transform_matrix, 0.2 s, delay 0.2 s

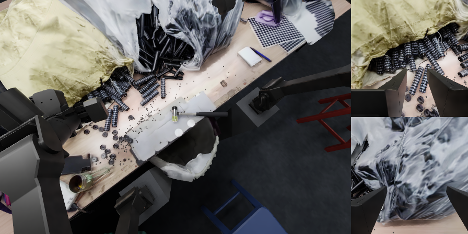R 352 -305 268, 73 1 -68, 2 -100 0, 86. L 337 279 184, 63 -16 -76, -28 -96 -2, 28. Camera 47 123 603, 22 -16 -96, -60 -80 0
right matrix: 0.679 0.016 0.734 0.352 0.012 -1.000 0.010 -0.305 0.734 0.002 -0.679 0.268; gripper: 0.086
left matrix: 0.725 -0.278 0.631 0.337 -0.225 -0.960 -0.165 0.279 0.652 -0.023 -0.758 0.184; gripper: 0.028

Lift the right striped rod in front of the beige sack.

left matrix: 0.734 -0.326 0.596 0.335 -0.267 -0.945 -0.188 0.274 0.624 -0.021 -0.781 0.164; gripper: 0.027
